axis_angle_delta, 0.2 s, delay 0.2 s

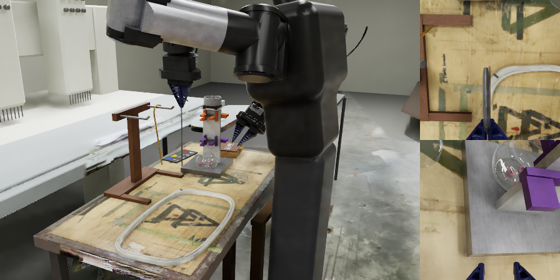R 247 -178 78, 23 75 -62, 90 9 44, 23. L 280 118 270, 5 -17 -98, -98 -19 -2, 4. Camera -344 993 497, 49 -82 -30, -86 -52 0

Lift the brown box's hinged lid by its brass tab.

right position: -0.6 -0.5 -1.1; rotation: -0.44 -0.90 -0.06 4.0; gripper: 2.4
left position: -0.3 2.4 0.0; rotation: -1.00 -0.08 0.01 0.5; gripper: 0.0
